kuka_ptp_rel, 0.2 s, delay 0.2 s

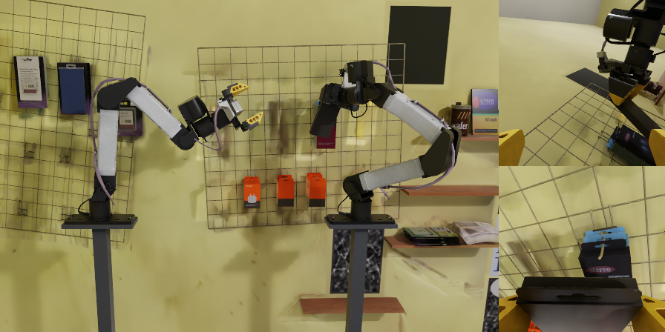R joints 46 24 55 -40 33 19, 182 -340 563, 97 23 -12, 19 -95 -24, 65. L joints -78 95 50 74 7 68, 77 -62 559, 6 -87 48, -28 -48 -83, 87. Camera -1370 -4 667, 98 -4 -21, -3 -100 1

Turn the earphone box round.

R: PTP_REL {A1 -1.10, A2 -2.40, A3 -2.32, A4 5.23, A5 -6.49, A6 0.74}
R: GRIP(54.8)
L: GRIP(85.7)
